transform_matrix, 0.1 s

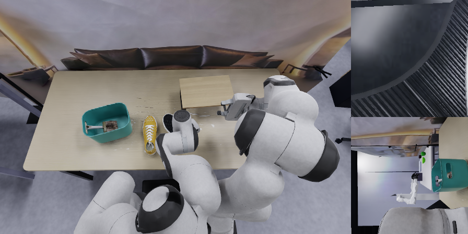R 390 -248 302, 0 100 0, 0 0 -100, 78. L 313 -68 81, -7 -3 -100, 48 -88 -1, 67. Camera -14 -26 1065, 44 -1 -90, -4 -100 -1
right matrix: 1.000 -0.004 0.002 0.390 -0.002 0.002 1.000 -0.248 -0.004 -1.000 0.002 0.302; gripper: 0.078
left matrix: 0.877 0.476 -0.066 0.313 0.475 -0.880 -0.027 -0.068 -0.071 -0.007 -0.997 0.081; gripper: 0.067

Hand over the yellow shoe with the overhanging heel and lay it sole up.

right matrix: 1.000 -0.004 0.003 0.390 -0.003 0.000 1.000 -0.248 -0.004 -1.000 0.000 0.302
left matrix: 0.878 0.474 -0.071 0.315 0.472 -0.881 -0.035 -0.069 -0.080 -0.003 -0.997 0.059; gripper: 0.026
